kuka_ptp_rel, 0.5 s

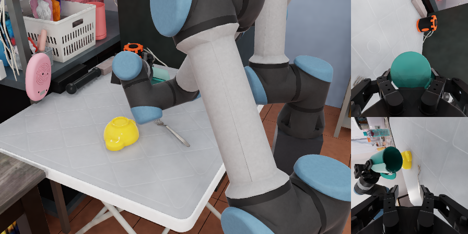R joints -245 -76 128 -84 -45 -57, 385 -345 125, 39 84 -36, -31 -25 -92, 44. L joints -222 -54 109 -195 -124 -61, 513 -215 159, 9 -84 -54, 0 -54 84, 71. Camera 142 813 704, 22 -81 -54, -96 -26 1

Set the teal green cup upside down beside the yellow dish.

R: PTP_REL {A1 0.04, A2 -6.69, A3 4.66, A4 -13.39, A5 -5.89, A6 12.64}
L: PTP_REL {A1 -2.10, A2 -1.84, A3 -3.33, A4 12.28, A5 9.43, A6 10.43}
L: GRIP(31.1)
